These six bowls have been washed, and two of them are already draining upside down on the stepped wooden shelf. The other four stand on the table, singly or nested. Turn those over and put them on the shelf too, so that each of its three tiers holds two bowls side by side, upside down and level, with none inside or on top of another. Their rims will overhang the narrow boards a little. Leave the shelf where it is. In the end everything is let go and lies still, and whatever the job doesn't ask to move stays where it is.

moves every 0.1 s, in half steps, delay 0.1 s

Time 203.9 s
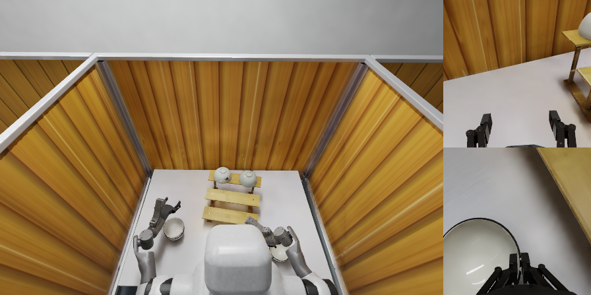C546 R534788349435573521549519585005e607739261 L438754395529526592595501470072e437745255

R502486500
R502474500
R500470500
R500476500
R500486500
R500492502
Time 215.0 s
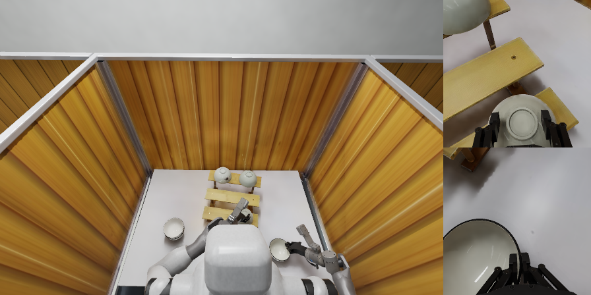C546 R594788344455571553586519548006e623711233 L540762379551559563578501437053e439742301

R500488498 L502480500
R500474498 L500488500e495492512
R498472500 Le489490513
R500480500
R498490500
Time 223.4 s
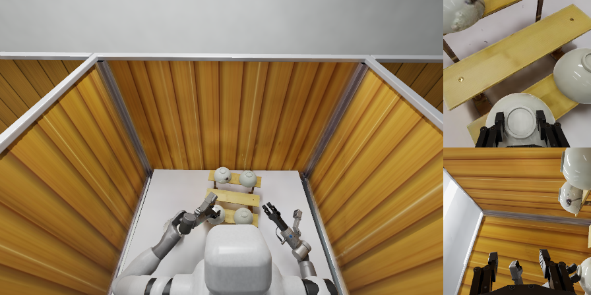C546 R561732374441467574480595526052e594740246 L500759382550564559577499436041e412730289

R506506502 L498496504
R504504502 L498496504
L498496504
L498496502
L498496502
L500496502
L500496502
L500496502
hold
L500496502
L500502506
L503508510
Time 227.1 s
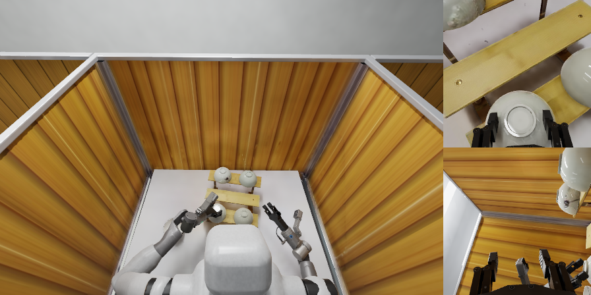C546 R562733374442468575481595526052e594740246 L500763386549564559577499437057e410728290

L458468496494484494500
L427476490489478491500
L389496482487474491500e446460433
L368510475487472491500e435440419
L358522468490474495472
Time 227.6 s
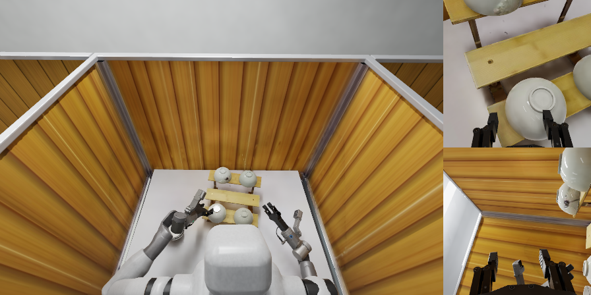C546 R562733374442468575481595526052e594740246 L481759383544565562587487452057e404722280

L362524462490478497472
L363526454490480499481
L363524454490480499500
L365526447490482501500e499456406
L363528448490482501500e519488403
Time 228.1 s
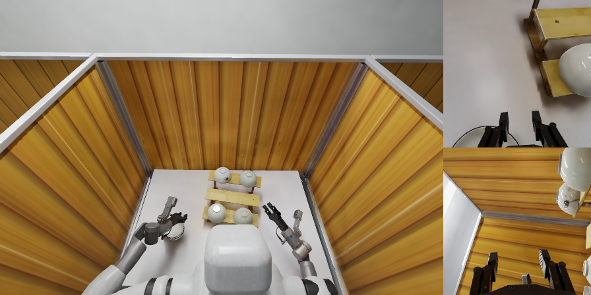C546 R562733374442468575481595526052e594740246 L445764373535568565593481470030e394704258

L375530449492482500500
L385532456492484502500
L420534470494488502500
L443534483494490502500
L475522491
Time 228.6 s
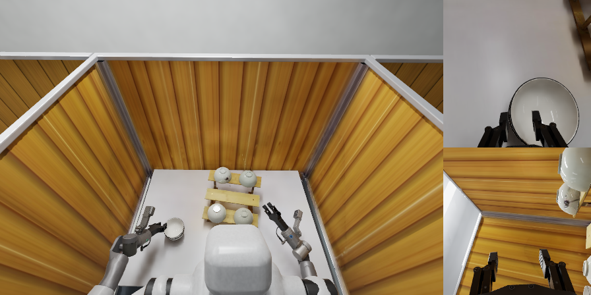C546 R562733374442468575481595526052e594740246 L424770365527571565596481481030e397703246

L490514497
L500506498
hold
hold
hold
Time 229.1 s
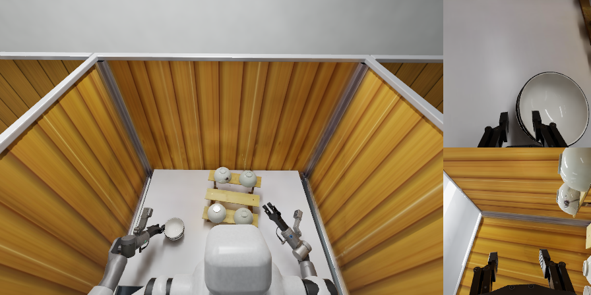C546 R562733374442468575481595526052e594740246 L423772365526572564596481482030e397703247

L502506506500500500494
L505514512500500500494
L507526518
L509534520
L507532516500500500475
L505526512500500500475
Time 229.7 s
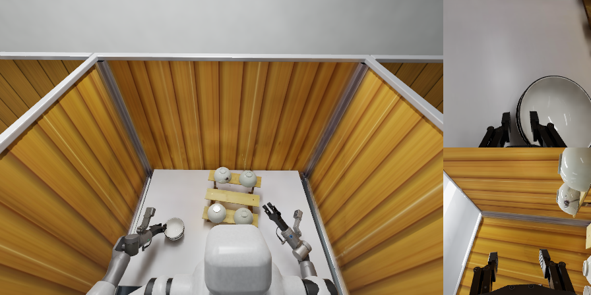C546 R562733374442468575481595526052e594740246 L425778368527572564596481481015e396704251

L500516506500500500485
L498510500
L498508498
L498508498
L498504496
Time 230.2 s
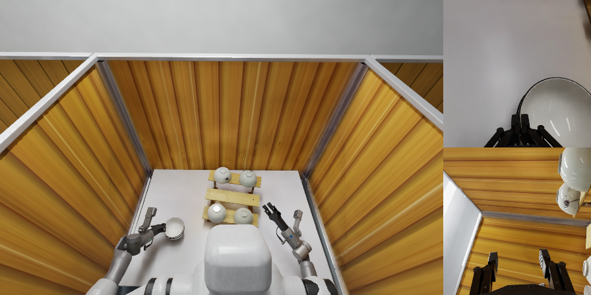C546 R562733374442468575481595526052e594740246 L425779370527571565596481481003e396704252

L498502496
L498484496
L498468496
L500454500
L502452502
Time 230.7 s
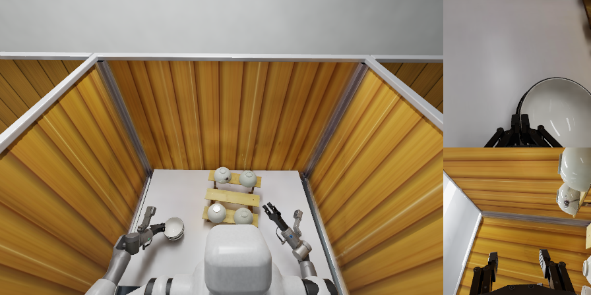C546 R562733374442468575481595526052e594740246 L425775369527572564596481481003e396703251

L502466502
L500480502
L500492500
L502496500
hold
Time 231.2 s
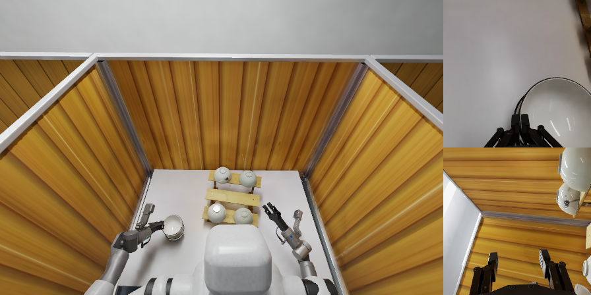C546 R562733374442468575481595526052e594740246 L425770369526572564596481481003e396703250

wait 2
R490498499 L512486501501498490497
R480496499500498498500 L522474503503496480497
R456492500502494496500 L555458509508494458497
R438486501504492496500 L583446515511492441497
R424480502506490496500 L609446518510490433497
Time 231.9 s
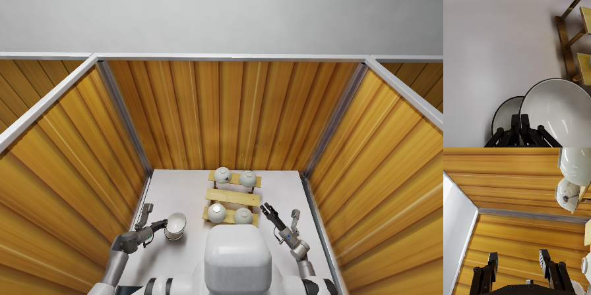C546 R555732374439470573483595526052e593741247 L435763370542560568588456484003e400709248

R420480500506488494500 L623452519508488431497
R418480501506488494500 L633454521506490430497
R418478499506488494500 L633454521506490430497e568588500
R422478498506490494500 L633450521506490428497e582592501
R426480498506490494500 L635444521504490426497
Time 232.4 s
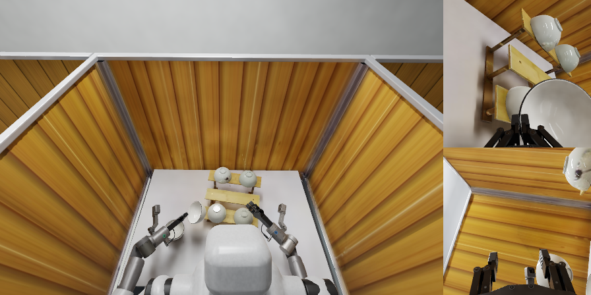C546 R534728374429472565488595528052e589743252 L470750376561519577542410489003e416727247

R434482502506492496500 L633438521502492428497
R442480505506492496500e475510523 L631438519502494428497
R454484507504494498500 L613442518503496440497
R464484508504496498500 L599450515501498450497
R478492505 L561464509502498468497
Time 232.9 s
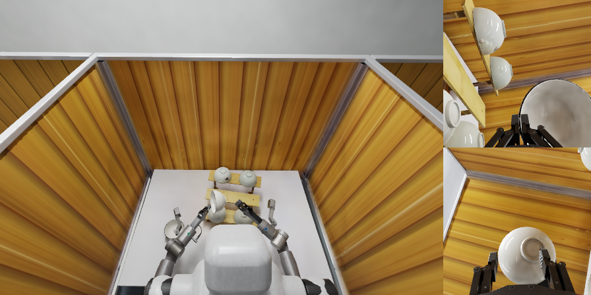C546 R522726375425473560490595530052e586745256 L497737380558486580492401489003e434741249

R490492505 L532482504501500484497
R496496502 L510494503
R498496502e508500506 L504494502
R498496500e508500504
hold
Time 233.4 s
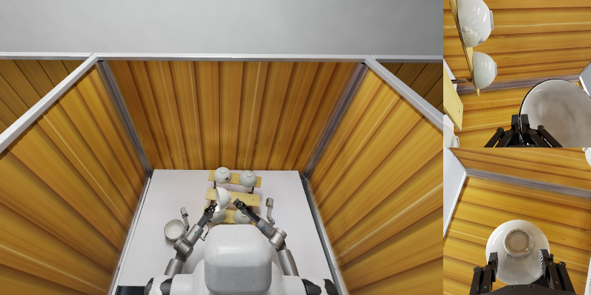C546 R522725376425473560490595531052e585746257 L500736380558484580488401489003e439743250

L502496500
L502496500
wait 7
R494498508
R491496515
R481490525
R476486531
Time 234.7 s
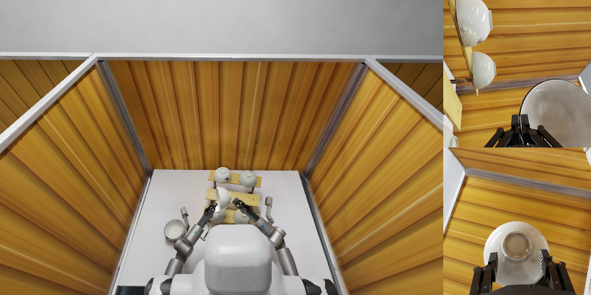C546 R520724378425473560491595531052e585746259 L500736380558483580487401489003e439743250

R475486525
R481490515e503502522
R488496507500500502460e513500511
R494502500500498500460
R496502500500498500460
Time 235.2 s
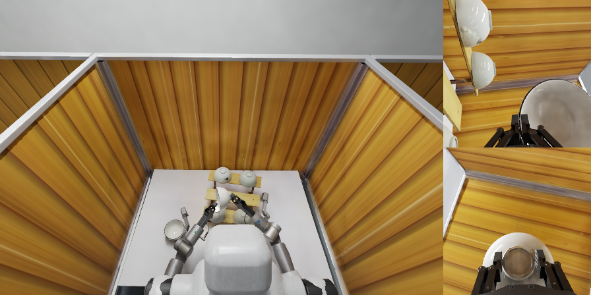C546 R516722382425472560489594531041e584747264 L500736380557483580487401489003e439743250

R496502498500500500460
R498502498500500500460
R498502498
R498502498
R498502498
R498502498
R498502498
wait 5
L500500500500500500527
L500500500500500500527
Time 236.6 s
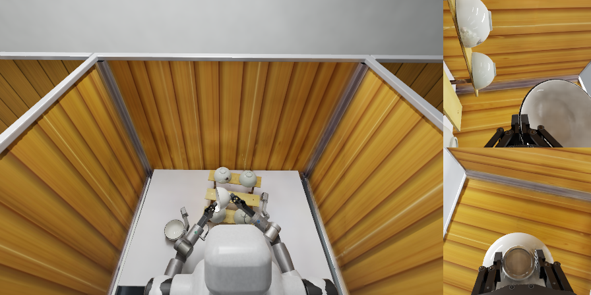C546 R515723382425472560490595531041e585747264 L500735380558483580487401489015e439743249

L494502496500498500522
R506496504 L490504493500498500506
R514496505502500498490 L479510477498500502500
R520498507e525496509 L468516466498500506500
R519504513509496479490 L444532459497498524500
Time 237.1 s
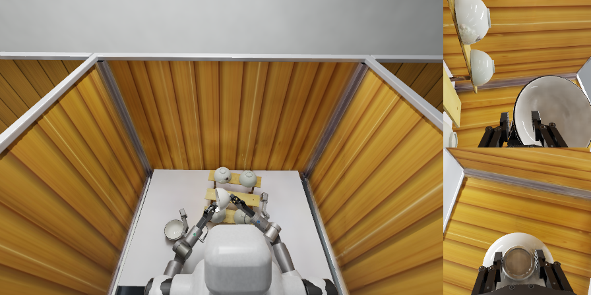C546 R517723382423474559492595531041e588746268 L496737375559485580490401488029e433739245

R511510519514494465490 L428546458496500540500
R498514530521490449490 L402560467495500558500
R482522537527488438490 L386572474496502570500
R472522546530486434490 L375572481496502570500
R469524548530486434490 L373570483494502568500
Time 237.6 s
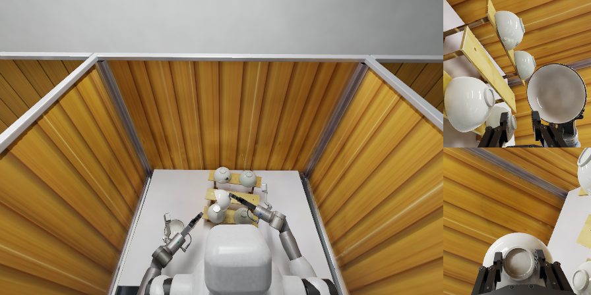C546 R513731390413506548533580550041e598741284 L471752367559519578541409491029e418725238

R467522548530486434490 L369568485494504566500
R467524548530486434490e510460600 L367564483494504566500e458446494
R467522548530486434490e502454600 L365562483492504567500e466452494
R469522548530486434490 L367558483492504567500
R470524544531484436490 L375558485492502565500
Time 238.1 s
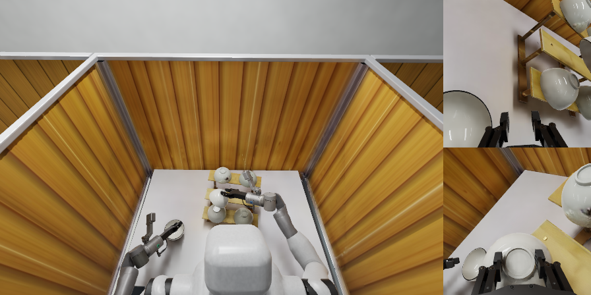C546 R506740400420541544559540570041e601732305 L443766364544551574581443491029e408714238

R476528543531484436490 L385560486489502563500
R482524533523486449490 L417552493491502551500
R487518525518490461490 L444544499492502540500
R495510516511494477490 L474530501495502524500
R496502508506498492490 L488516505499502512500
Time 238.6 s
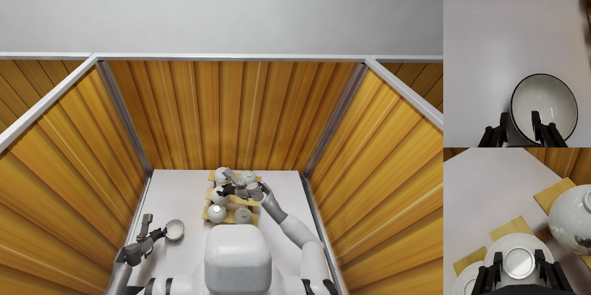C546 R502747406437563546560502580041e599722320 L425778362520569569597479492029e402707240

R500496506 L494506504
R502496504e506492504 L494502502
R500496504e506492504 L494500502
R504494506 L494500502
R504494506 L494500502
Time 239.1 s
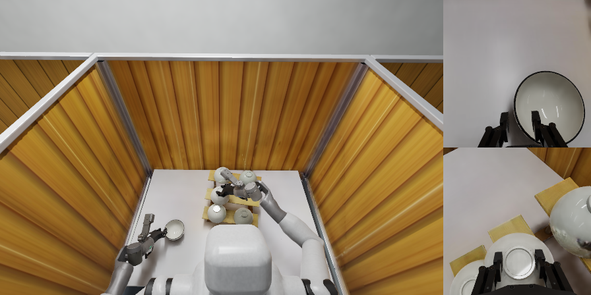C546 R501747406438563546560501580041e599720321 L424779362520570569598481492029e401707242

R504494506 L496500502
R504494506 L496500500
R504494506
R504494506
R504494506
R502496504
hold
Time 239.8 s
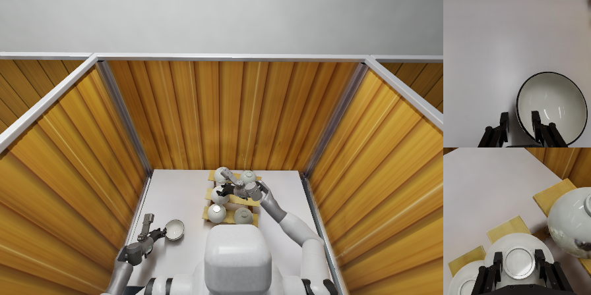C546 R502747407438563546560500580041e599720321 L424779363519570569598481492029e401707242

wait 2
R500504506 L502508506500500500495
R499510510 L503514512500500500495
R497524514 L505528520
R493530516 L505538526
R493526512 L505538522
R494520508 L505532516
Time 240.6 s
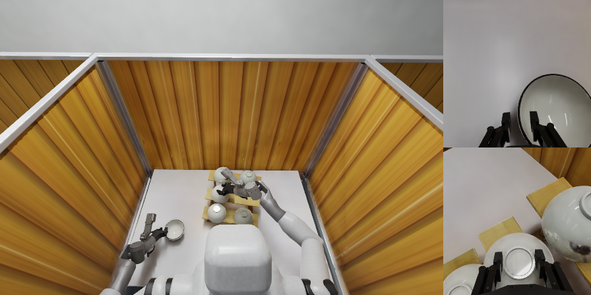C546 R502752411438563547561500579041e598720322 L425786367519570569598481492025e400709246

R494510502500498500514 L503520510500500500475
R496508498500498498514 L502510506500500500475
R498504496500498498512 L500502504500500500485
R498498496 L500502502500500500495
R498488496 L500500500500500500495
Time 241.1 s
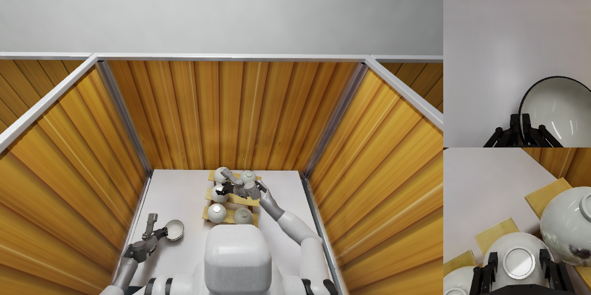C546 R502752412438562547560500580053e598719323 L425788368519570569598481492006e400711249

R498480496 L500496500500500500495
R500482498 L500484500
R500490498 L502470500
Re508488506 L502470504
R502504498e508488506 L502478502
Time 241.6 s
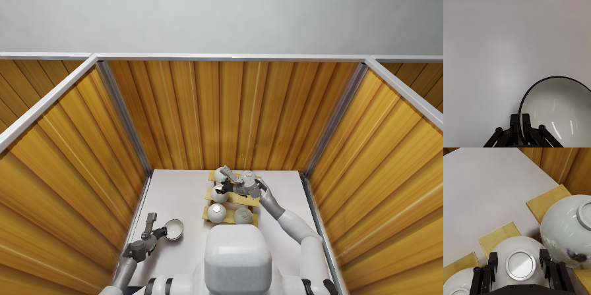C546 R501748411437562547560500580053e598718324 L425785368519570569598481492006e400710248

R504506500 L502488502
R500506498 L504492502
R500506498 L502496502
R500506498 L502496502
R500506496
R500504496
R500504498 L502498502
R500504498
R500504498
R500504498
R500504498
R500504498
R500504498
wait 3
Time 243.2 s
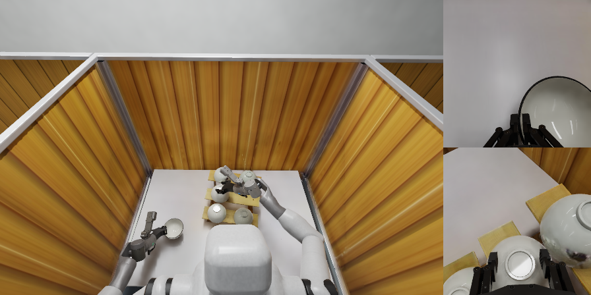C546 R501748411437562546560501580053e600718322 L425783368520569569598480492006e401711247

R502494496496502508500 L512486501501498490495
R504486492493502516500 L522472505505496480495
R513474481486504535500 L555452509508494460495
R522464471481508549500 L581440514511492443495
R536468460477510555500 L605434520513492437495
R539472448475510557500 L615436522510490435495
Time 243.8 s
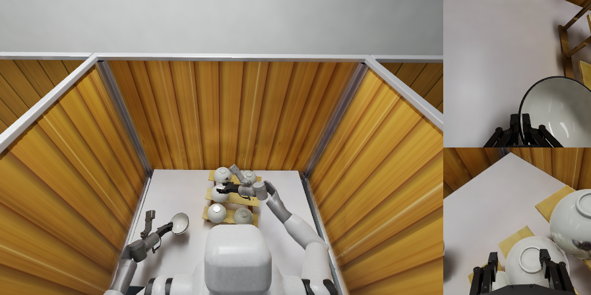C546 R504741405421545542558530576053e604723314 L441771371539553575584446495006e407717244

R547476441475510559500 L627438521510492433495
R549478437475510559500 L627438523510492435495e574574496
R553480437475510557500 L627438521508492433495e582576499
R552478435475510557500e506540388 L627434521506492432495
R551478437475512557500e496538388 L625430521506492432495
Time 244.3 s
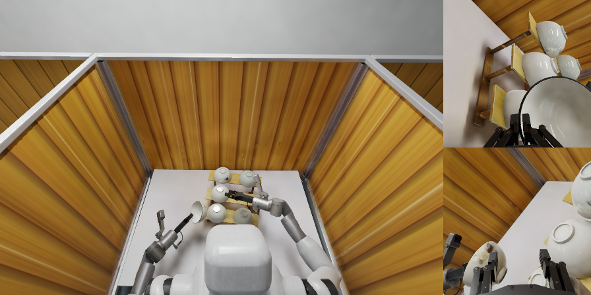C546 R516732388410504543532574559053e610734288 L475754377554516582535406495006e426734244

R547474437473512560500 L625428519506494432495
R535474446473510558500 L621426517506496436495
R526476459475510555500 L615428518505498438495
R511482475480508545500 L593440513503498452495
R503488488486506533500 L571456508502500466495
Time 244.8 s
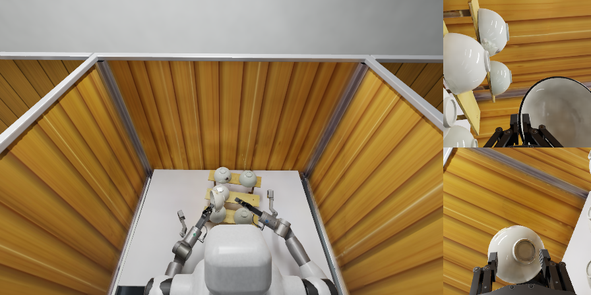C546 R523726378418474552496591541053e607739270 L501738381551485584486401492006e444743247

R500492498493504516500 L536478504501500482495
L514492501502500494495
R502498502
R502498502
R502498502
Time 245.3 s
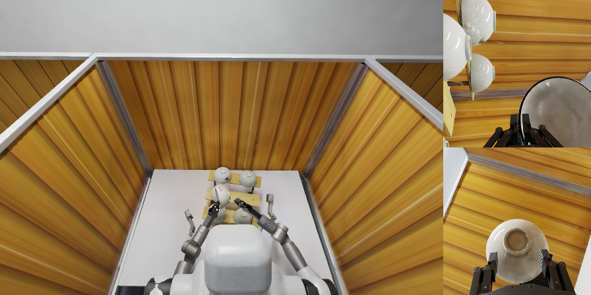C546 R523725377420471553493592539053e603741268 L504736381550482584481402491006e449745248

R502498502
R502498502
R502498502
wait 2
R494496506
R487494511
R475488519
R465486526
R467486522
R473488516
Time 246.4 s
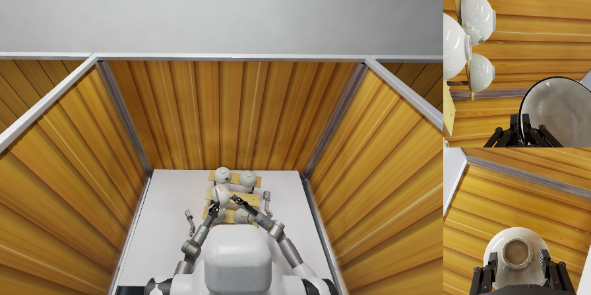C546 R516723382421471553492592538053e600742271 L504736381551482584481402491006e449745248

R484496509502500500460
R490498503502500500460
R496500500500500500460
R496500500500500500460
R496500500500500498460
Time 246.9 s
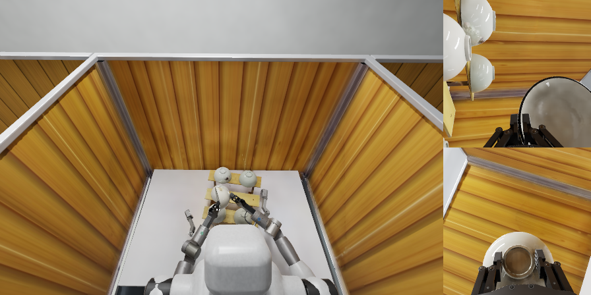C546 R515722383421471554492592539041e598743273 L504736381550482585481402491006e449745248

R496500498500498498460
hold
hold
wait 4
L500500500500500500525
L500500500500500500525
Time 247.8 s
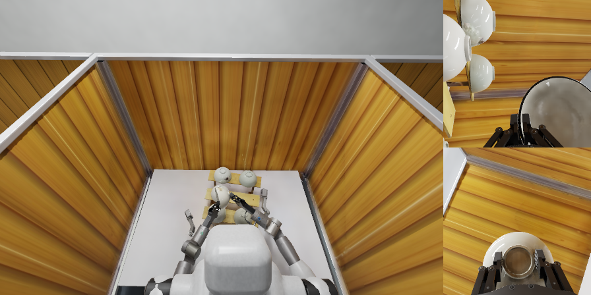C546 R515722383420471553493592539041e599743274 L505736381551482584481402491009e448745247

R502500502 L494502496500500500520
R506498504 L490504493500498500505e480494495
R514496505 L481508477e471486480
R522496507502502498490 L476512463498500504500
R531504514509500481490 L460512462503502514500
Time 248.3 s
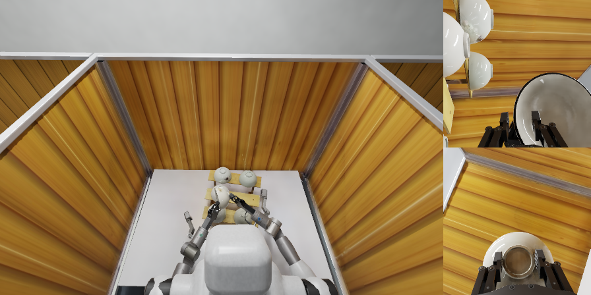C546 R516723383419474552496592539041e602741276 L501736376552482584482402490029e442742245

R535510518514498465490 L446506469507504522500
R541516526519496447490 L431498486510504534540
R540522528523496437490 L424490498512504541540
R544524534526494432490 L416486507515506545531
R542528532526494432490 L414486509515506545513
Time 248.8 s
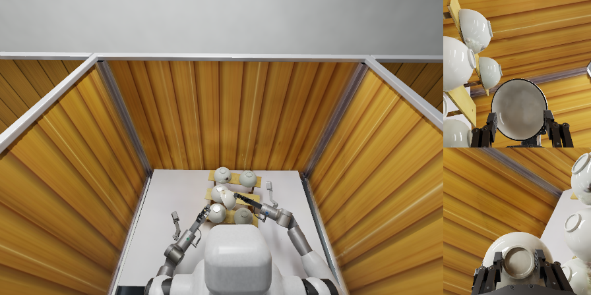C546 R526732389412510546537575555041e614733284 L485735373561491579512403480069e429735242

R544528536524494433490e539456548 L424486508512504537500e450474509
R542528534524494433490e531458546 L438488507510502530500e464478506
R542524536526494432490 L462494504505500516500
R542526532526494432490 L480498503502500508500
R538526528525494437490 L492502500
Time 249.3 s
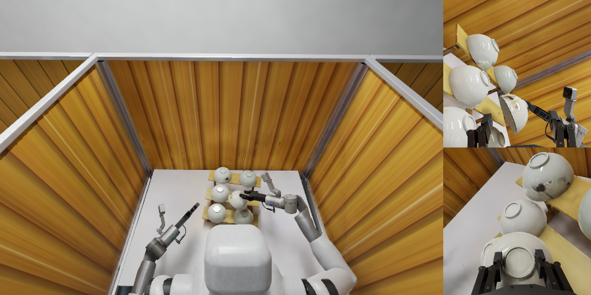C546 R537742397429551549567528569041e622722295 L475732374563497577527407474071e420731244

R532528526523494441490 L494502502
R519522521518496457490 L494502502
R509514514512496471490 L494502502
R502506506505498486490 L494502502
R500496504 L496502502
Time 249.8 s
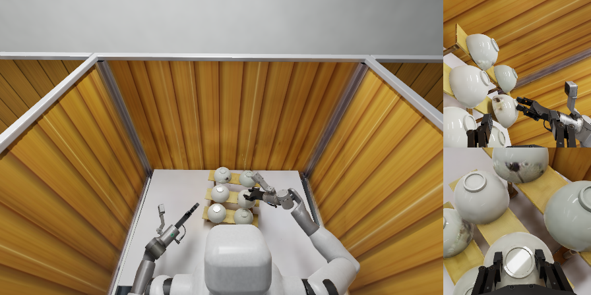C546 R541748400445565552569500572041e624717300 L475732374563497577527407474071e420731244

R500494504 L496502502
R498494502 L496502500
R498496502 L496502500
R498496502 L496502502
R498494502
R498494502
R498494502
R498494502
R498494502
R500496502
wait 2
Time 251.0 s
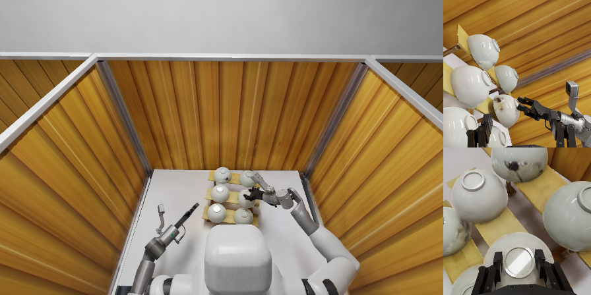C546 R541747400445564553569500572041e624716301 L475732374563497577528407474071e420731244

hold
R500504506
R501512510
R501524516
R499530518
R501526514
R500518508
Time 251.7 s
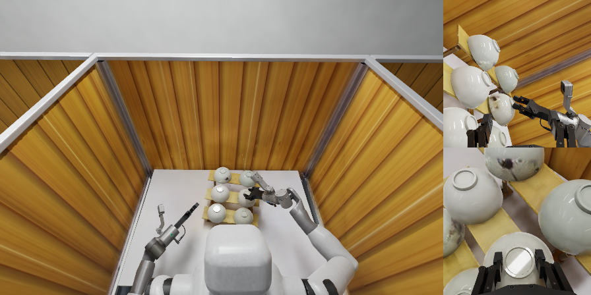C546 R541752403445564553569500572041e623717302 L475732374563497577528408474071e420731244

R498510504
R498506500
R500506498
R500506498
R500506498
R500506498
R500506498
R500506498
R500506498
R500504498
R500504498
R500504498
R500504498
R500504498
R500504498
hold
R500504500500500500517
R500502500500500500517
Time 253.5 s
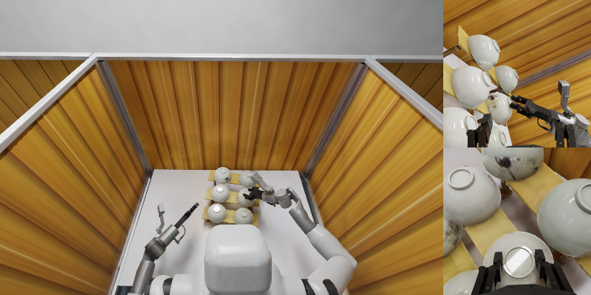C546 R541753404445564553569500572047e622717302 L475732374563497577528408474071e420731244

R500500500500500500516
R500490502
R504472502
R506456502
R530426494504500502515
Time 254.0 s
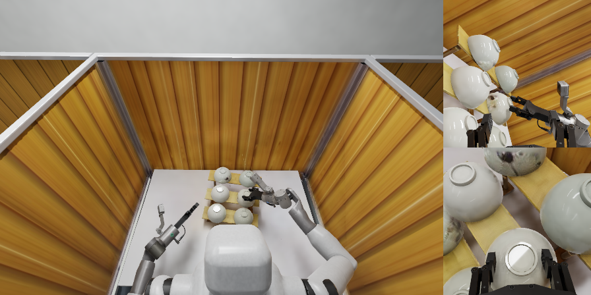C546 R541752403445565552569501572057e624715301 L475732374563497577528408474071e420731244

R551406485504500502515
R569402482504502500510
R571408480
R549436487
R530458496
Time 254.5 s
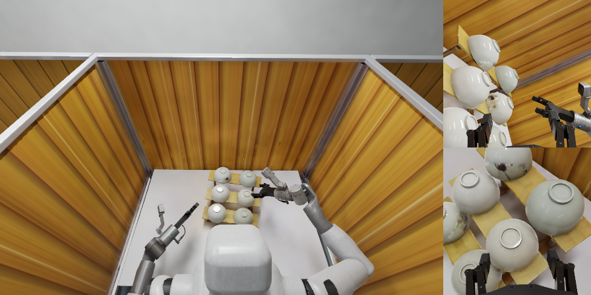C546 R555733397445565552569501572071e632707297 L475732374563497577528408474071e420731244

R508478498e514478493
R506484504e510482495
R502488504
R502488504
R502488504
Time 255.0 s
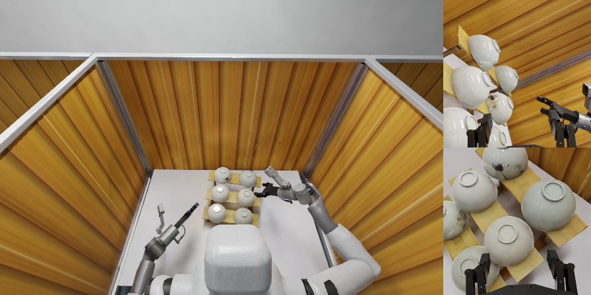C546 R556732397445565552569501572071e634705296 L475732374563497578528408474071e420731244

R500488504
R500488504
R500488504
R500488504
R500488504
R500488504
R500490504
R502494502
R502496502
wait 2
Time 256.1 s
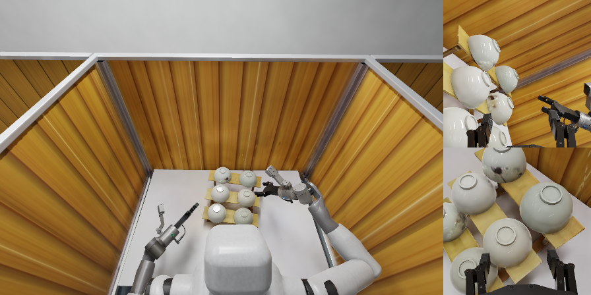C546 R556731397445564553569500572071e634704296 L475732374563497578528408474071e420731244

hold
hold
hold
hold
hold
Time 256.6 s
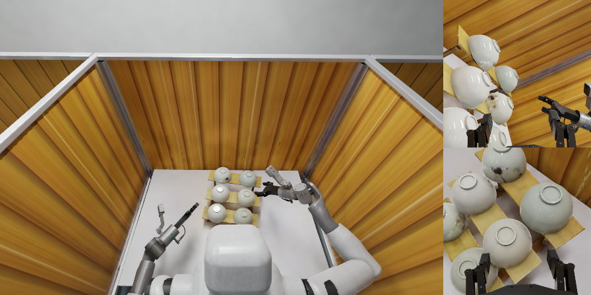C546 R556731397445564553569500572071e634704296 L475732374563497578528408474071e420731244

hold
hold
hold
hold
hold
